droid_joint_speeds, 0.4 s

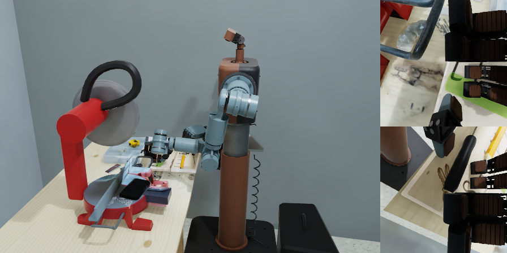R joints 94 -76 8 84 -98 -47 -72, 240 -60 29, -1 6 -100, -98 -18 -1, 46, tips -74 -71 110, -82 -127 117, -59 -139 115, -14 -81 62, 6 -92 53. L joints -100 -100 -95 87 -43 -78 -93, 390 120 36, -9 49 -87, 65 -64 -42, 20, tips -72 82 101, -69 108 105, -48 123 106, -12 83 61, 8 92 53. Camera -7 1768 850, 13 -93 -34, -99 -14 0

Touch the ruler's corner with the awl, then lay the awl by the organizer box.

[0.01, 0.00, -0.01, -0.01, -0.01, 0.00, 0.02, 0.82, 0.002, -0.014, -0.012, 0.019, 0.041, -0.015, 0.018, 0.043, -0.013, 0.000, 0.000, 0.000, 0.000, 0.000, 0.000, 0.00, 0.00, 0.00, 0.00, 0.00, 0.00, 0.00, 0.85, 0.000, 0.000, 0.000, 0.000, 0.000, 0.000, 0.000, 0.000, 0.000, 0.000, 0.000, 0.000, 0.000, 0.000, 0.000]
